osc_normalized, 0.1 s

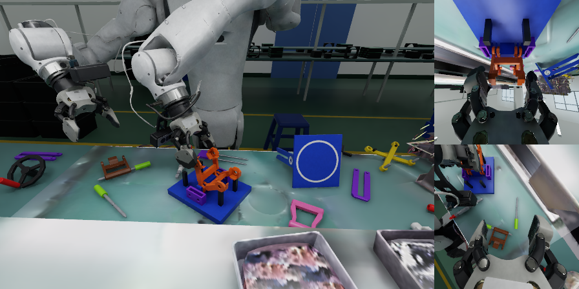R 400 -264 180, 41 55 -73, 81 -59 1, 90. L 401 -18 110, 32 43 -84, -80 60 0, 80. Camera 844 18 394, -87 0 -49, 0 100 0

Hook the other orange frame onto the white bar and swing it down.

[0.000, 0.000, 0.000, 0.000, 0.000, 0.000, -0.50, -0.006, -0.011, -0.004, -0.004, 0.006, -0.001, -0.26]
